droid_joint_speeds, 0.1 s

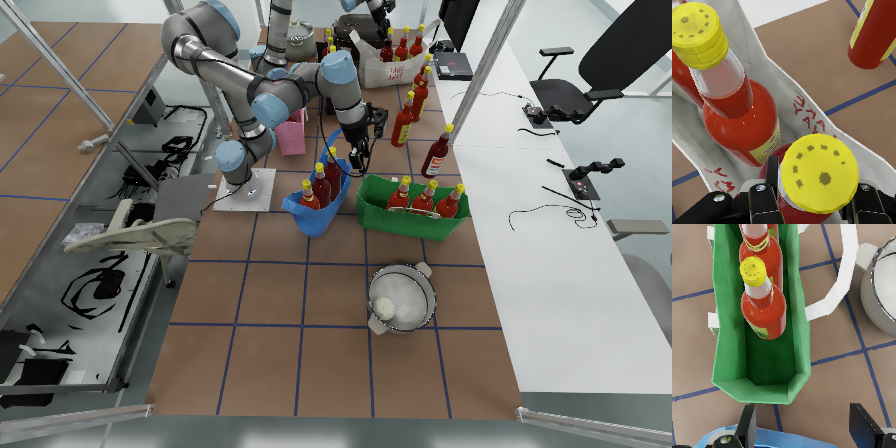R joints 55 -98 99 -109 -83 -21, 511 -531 372, 30 -7 -95, -24 -97 0, 66. L joints -56 -109 -96 -44 61 54, 701 529 230, 51 -23 -83, -42 -91 0, 37. Camera 425 -1127 1007, 0 50 -86, 100 2 1

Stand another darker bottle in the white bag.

[0.00, 0.00, 0.00, 0.00, 0.00, 0.00, 0.24, 0.00, 0.00, -0.02, 0.02, 0.00, 0.00, 0.99]
